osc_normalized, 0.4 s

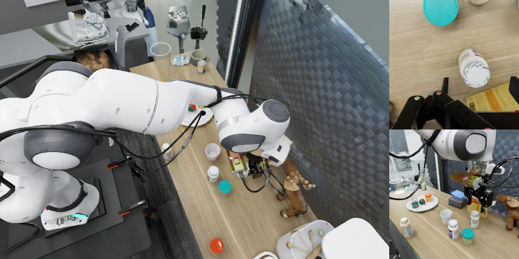R 652 -150 112, 0 0 -100, 18 98 0, 78. Camera 355 -364 873, 19 48 -85, 93 -37 0

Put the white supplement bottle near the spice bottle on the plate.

[0.002, 0.002, -0.012, 0.000, 0.000, 0.000, -0.77]
